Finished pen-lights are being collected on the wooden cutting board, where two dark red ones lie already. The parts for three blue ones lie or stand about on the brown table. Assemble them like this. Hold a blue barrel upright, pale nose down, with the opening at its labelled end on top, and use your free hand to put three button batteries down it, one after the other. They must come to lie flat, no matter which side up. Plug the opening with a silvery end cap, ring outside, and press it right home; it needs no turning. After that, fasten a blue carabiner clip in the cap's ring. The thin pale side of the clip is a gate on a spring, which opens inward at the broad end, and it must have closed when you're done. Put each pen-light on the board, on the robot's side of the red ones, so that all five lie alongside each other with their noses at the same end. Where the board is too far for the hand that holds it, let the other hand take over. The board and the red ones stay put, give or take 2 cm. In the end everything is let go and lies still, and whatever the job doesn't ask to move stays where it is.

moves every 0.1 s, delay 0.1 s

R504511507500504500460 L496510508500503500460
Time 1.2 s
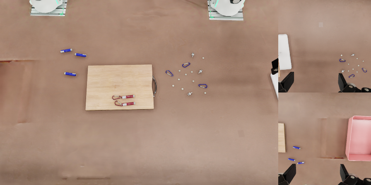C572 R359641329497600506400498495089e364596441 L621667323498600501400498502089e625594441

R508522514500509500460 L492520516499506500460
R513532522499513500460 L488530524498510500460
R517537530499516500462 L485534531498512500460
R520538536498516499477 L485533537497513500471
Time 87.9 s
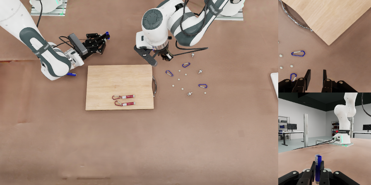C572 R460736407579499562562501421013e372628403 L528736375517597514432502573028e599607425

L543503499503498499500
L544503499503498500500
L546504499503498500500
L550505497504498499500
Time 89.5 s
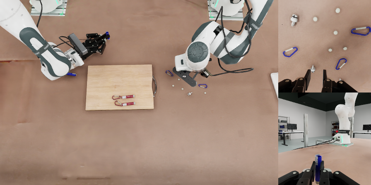C572 R460736407579499562562501421013e372628403 L571745361523594524427500569028e609606421

L516521505
L512522505
L510521505
L509517505
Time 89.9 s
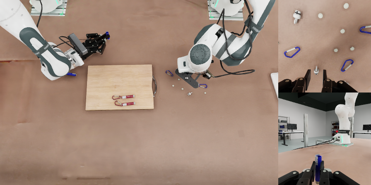C572 R460736407579499562562501421013e372628403 L574748361523594524427501569028e610606420

L509516505
L508514504
L508513504
L508513504
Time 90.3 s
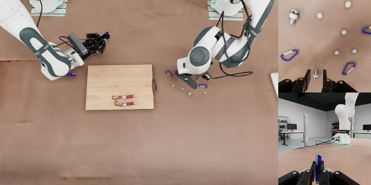C572 R460736407579499562562501421013e372628403 L574752361523594524428500569028e609608418

L508513504
L508512504
L507510504
L507508504
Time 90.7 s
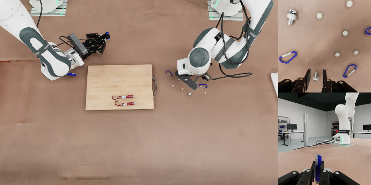C572 R460736407579499562562501421013e372628403 L574754361523594524428500569028e609609417

L507507504
L507506504
L507506504
L506506504
L505504504
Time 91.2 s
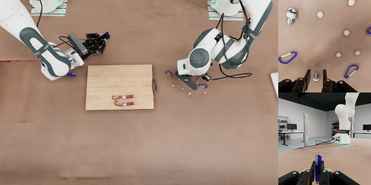C572 R460736407579499562562501421013e372628403 L575755361523594524428500569028e609609416

L503502503
hold
hold
hold
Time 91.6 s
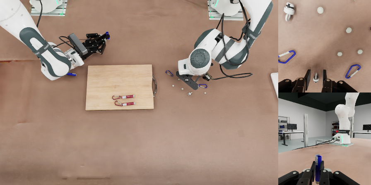C572 R460736407579499562562501421013e372628403 L576756362523594525428500569028e609609416

hold
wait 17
L500501500501502500500
L500502500501503500500
L499503500501503500500
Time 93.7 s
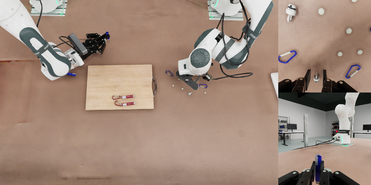C572 R460736407579499562562501421013e372628403 L576756362523594524428500569028e609609416

L499503500
L500504501
L500504501
L500504501
L500504500
L500504500
L499504500
L499504500
L499504499
L499503499
